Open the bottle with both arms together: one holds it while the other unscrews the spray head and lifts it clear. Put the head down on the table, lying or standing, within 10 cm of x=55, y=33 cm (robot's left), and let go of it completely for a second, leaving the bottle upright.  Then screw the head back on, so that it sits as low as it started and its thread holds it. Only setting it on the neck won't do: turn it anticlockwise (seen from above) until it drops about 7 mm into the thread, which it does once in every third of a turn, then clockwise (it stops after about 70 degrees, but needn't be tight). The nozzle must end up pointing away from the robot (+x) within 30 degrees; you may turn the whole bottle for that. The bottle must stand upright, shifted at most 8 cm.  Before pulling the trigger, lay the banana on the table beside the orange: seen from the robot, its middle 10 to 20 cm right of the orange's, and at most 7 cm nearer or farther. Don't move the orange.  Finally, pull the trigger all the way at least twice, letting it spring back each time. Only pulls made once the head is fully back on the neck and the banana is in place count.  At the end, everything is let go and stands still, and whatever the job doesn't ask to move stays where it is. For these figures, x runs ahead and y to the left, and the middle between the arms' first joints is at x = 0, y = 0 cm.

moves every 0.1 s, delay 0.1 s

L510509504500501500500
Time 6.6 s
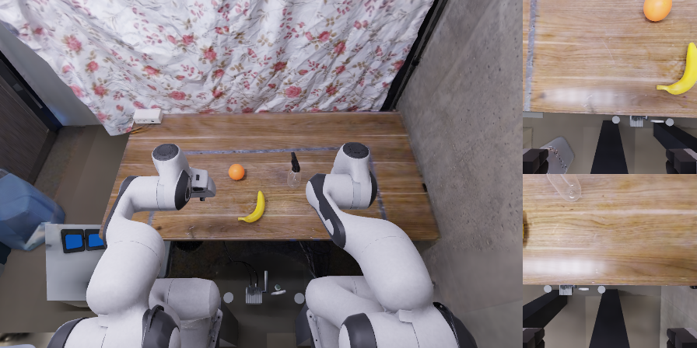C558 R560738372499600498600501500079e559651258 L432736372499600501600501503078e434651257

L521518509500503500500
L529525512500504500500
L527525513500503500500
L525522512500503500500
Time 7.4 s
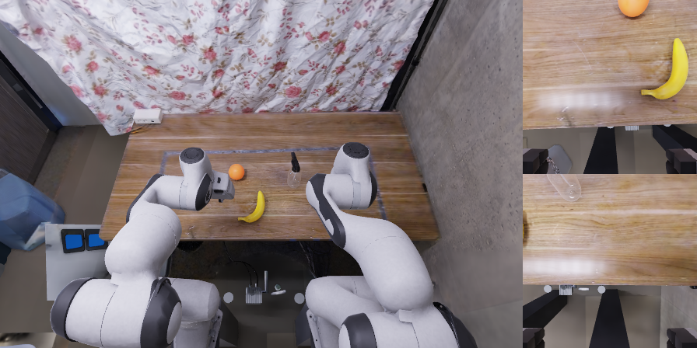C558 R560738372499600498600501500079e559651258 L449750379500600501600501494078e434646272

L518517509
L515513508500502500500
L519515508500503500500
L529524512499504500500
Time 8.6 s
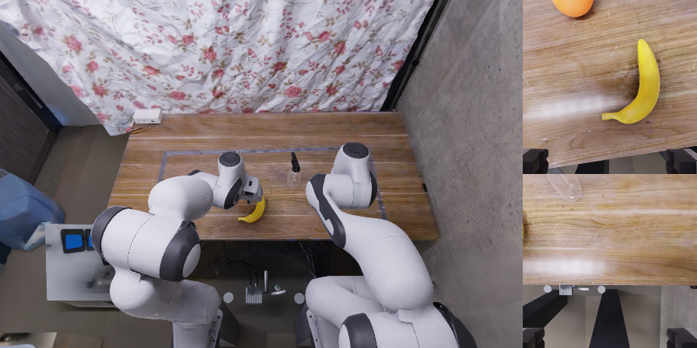C558 R560738372499600498600501500079e559651258 L472770389500600500599500483078e441645304

L519518509
L514514509500501500500
L517516509500503500500
L525523511500503500500
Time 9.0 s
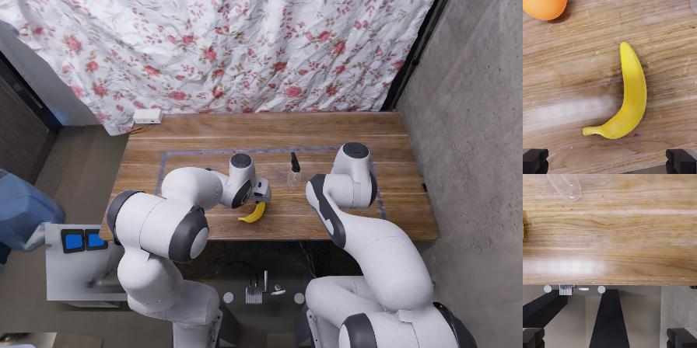C558 R560738372499600498600501500079e559651258 L481778393500600500598500478078e444649315

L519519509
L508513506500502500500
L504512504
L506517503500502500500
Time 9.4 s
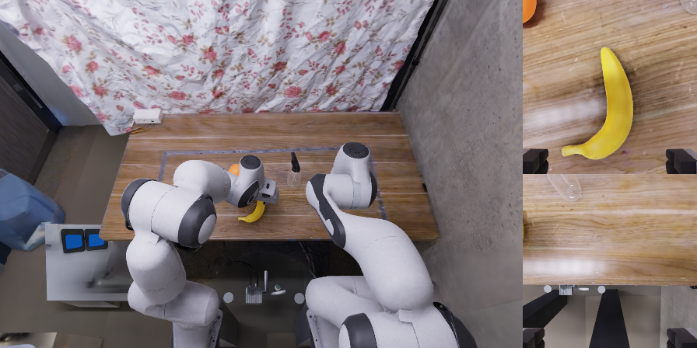C558 R560738372499600498600501500079e559651258 L487785395500600500597500476078e446652323

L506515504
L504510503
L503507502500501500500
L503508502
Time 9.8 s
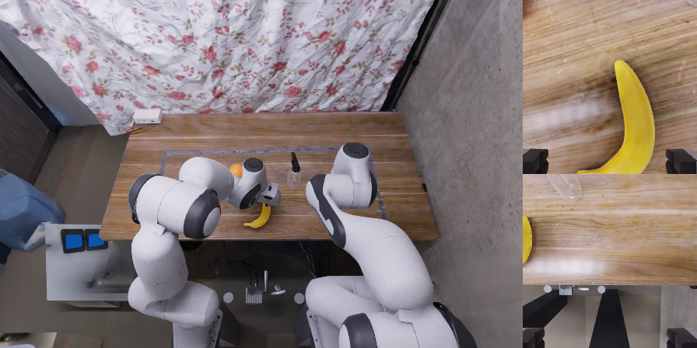C558 R560738372499600498600501500079e559651258 L489790396500600500597500474078e448655328

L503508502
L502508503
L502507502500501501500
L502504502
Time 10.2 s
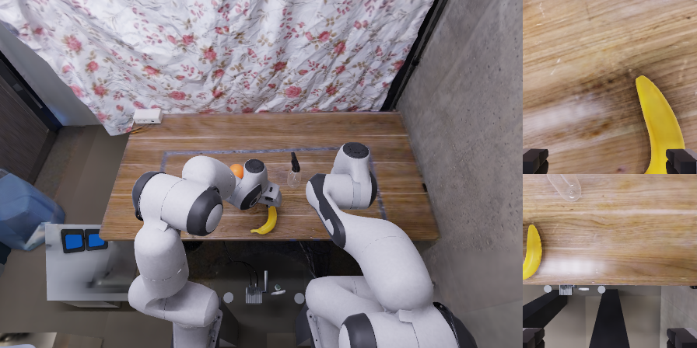C558 R560738372499600498600501500079e559651258 L490793396500600499596500473078e448656330

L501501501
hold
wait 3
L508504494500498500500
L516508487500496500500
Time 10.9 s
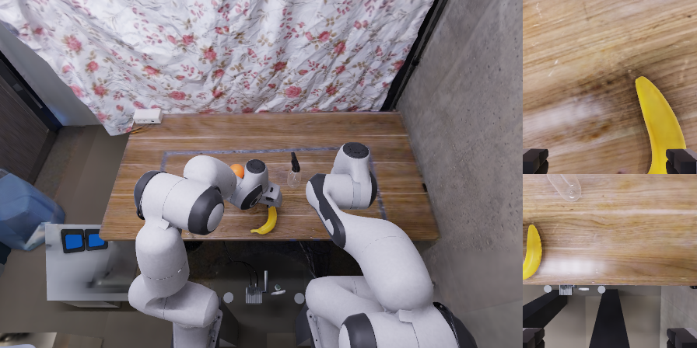C558 R560738372499600498600501500079e559651258 L490793396500600499596500473078e450657331

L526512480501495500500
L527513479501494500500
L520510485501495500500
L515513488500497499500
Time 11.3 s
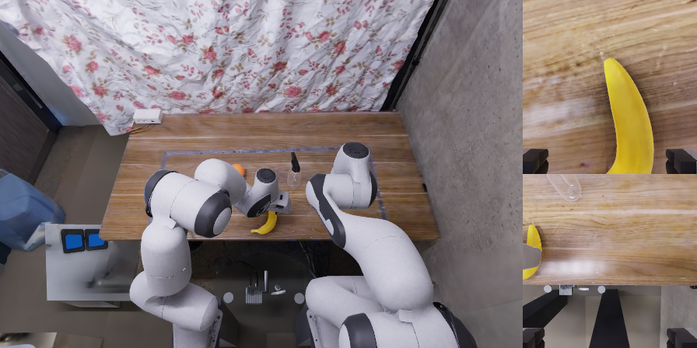C558 R560738372499600498600501500079e559651258 L500797388499600500598501480078e454659331

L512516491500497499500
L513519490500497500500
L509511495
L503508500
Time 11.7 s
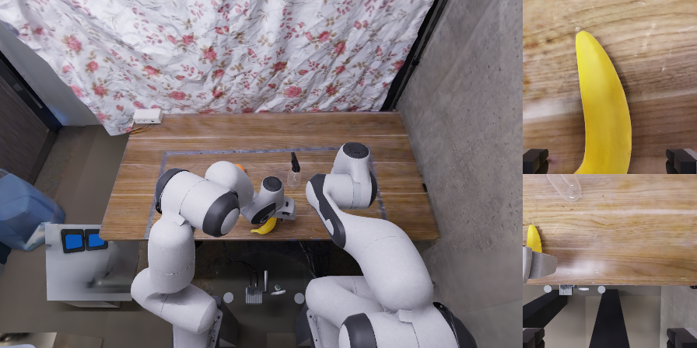C558 R560738372499600498600501500079e559651258 L505803384500600499599500484078e459662334

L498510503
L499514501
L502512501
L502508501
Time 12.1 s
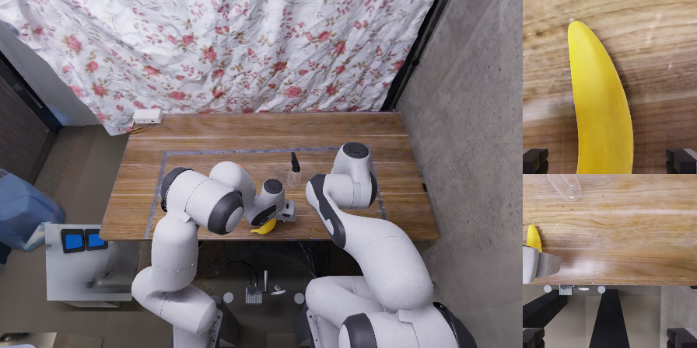C558 R560738372499600498600501500079e559651258 L505807384499600499599500484078e461664336

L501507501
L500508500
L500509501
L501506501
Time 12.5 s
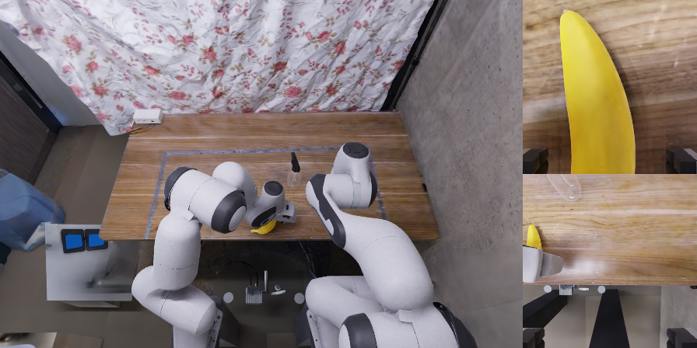C558 R560738372499600498600501500079e559651258 L505810384499600499599501484078e462666337

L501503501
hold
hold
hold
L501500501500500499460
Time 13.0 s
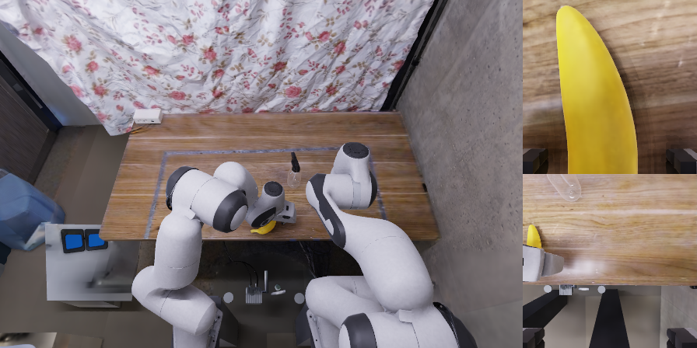C558 R560738372499600498600501500079e559651258 L505811384499600499599501484078e463667338

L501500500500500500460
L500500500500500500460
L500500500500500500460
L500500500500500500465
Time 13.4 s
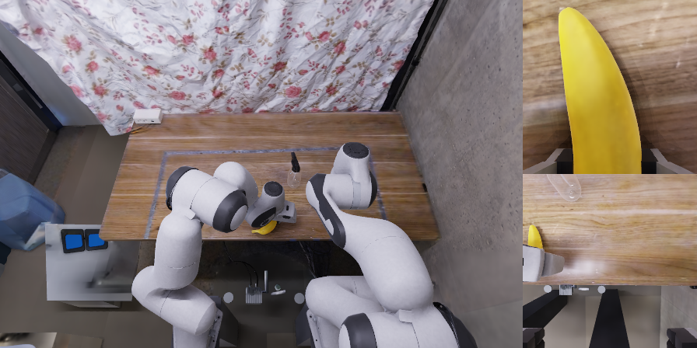C558 R560738372499600498600501500078e559651258 L505811384500600500599500484036e463667338

L500500500500500500465
L500500500500500500466
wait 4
L499486502
L499472504
L495468515500494500490
